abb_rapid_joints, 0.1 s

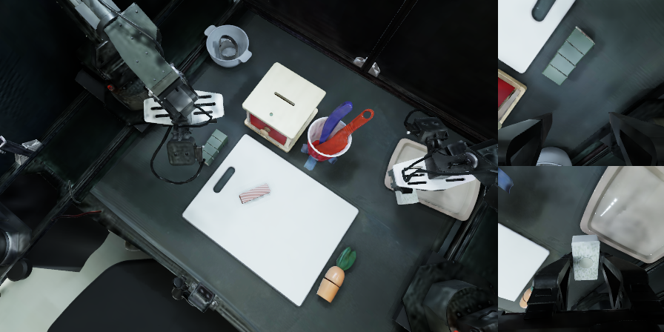R joints -36 -6 35 0 60 15, 163 -230 87, -1 -1 -100, 65 -76 0, 36. L joints -8 -16 37 6 75 39, -2 243 136, 11 10 -99, -65 76 0, 59. Camera -126 -11 703, 18 15 -97, 59 -80 -2
T_ROB_R: MoveAbsJ [-36.1,-5.7,34.9,0.2,59.6,15.1], vmax, fine, tool0;
T_ROB_R: g_MoveTo 36.1;
T_ROB_L: MoveAbsJ [-7.7,-16.1,36.9,5.9,75.0,38.9], vmax, fine, tool0;
T_ROB_L: g_MoveTo 59.2;

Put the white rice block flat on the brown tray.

T_ROB_R: MoveAbsJ [-41.9,-5.3,35.8,0.2,58.6,16.5], vmax, fine, tool0;
T_ROB_R: g_MoveTo 0.2;
T_ROB_L: g_MoveTo 60.1;
